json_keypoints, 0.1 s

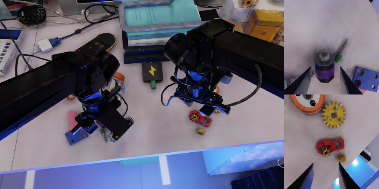R 320 -160 65, -9 -18 -98, -76 -62 18, 38. L 333 105 25, -1 -1 -100, -68 73 0, 45. Camera 77 17 605, 49 -5 -87, -11 -99 0
{"right": {"points": [330.9, -138.5, 182.9, 341.8, -141.7, 60.0, 297.8, -177.7, 70.6]}, "left": {"points": [333.5, 105.7, 144.9, 310.9, 128.3, 24.8, 354.8, 80.7, 25.1]}}

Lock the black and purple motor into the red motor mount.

{"right": {"points": [330.9, -136.7, 181.2, 330.0, -130.9, 58.1, 308.9, -182.5, 68.9]}, "left": {"points": [334.7, 105.6, 139.1, 312.3, 127.8, 19.1, 355.3, 81.3, 19.1]}}
